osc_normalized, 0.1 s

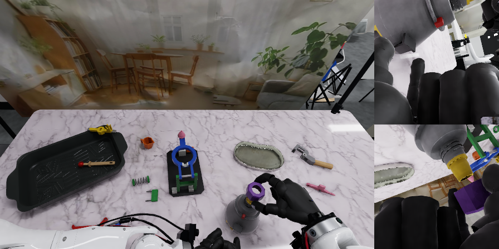R 327 -203 178, 22 83 -50, -96 28 4, 39, tips -23 -122 188, -8 -178 199, -24 -135 99, -2 -129 88, 10 -129 84. L 257 -133 62, 74 -41 -53, -44 -89 8, 33, tips -18 134 199, -4 172 191, -23 135 90, -9 132 79, 7 126 76. Camera 96 -11 705, 68 0 -73, 0 -100 1

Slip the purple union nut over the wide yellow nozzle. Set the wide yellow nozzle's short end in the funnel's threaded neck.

[0.000, 0.000, 0.000, 0.000, 0.000, 0.000, 0.49, 0.000, 0.000, 0.000, 0.000, 0.000, 0.000, 0.000, 0.000, 0.000, 0.000, 0.000, 0.000, 0.000, 0.000, 0.000, -0.004, -0.012, -0.020, 0.010, -0.010, -0.012, 0.29, 0.000, 0.000, 0.000, 0.000, 0.000, 0.000, 0.000, 0.000, 0.000, 0.000, 0.000, 0.000, 0.000, 0.000, 0.000]
